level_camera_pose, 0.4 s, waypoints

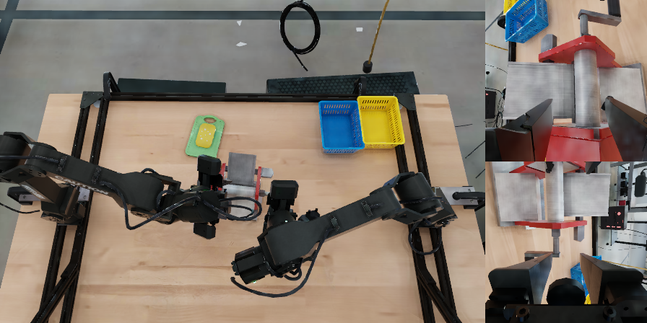R 65 869 292, -10 62 78, 9 -77 63, 35. L -42 867 314, 60 66 45, -9 61 -78, 39. Camera 1028, -1 91 41, 100 1 0
R516717323490562578509423563035 L489717328560566545491561422039

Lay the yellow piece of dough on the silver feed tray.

R534729315483568571508429570036 L489717328559567545491561422040
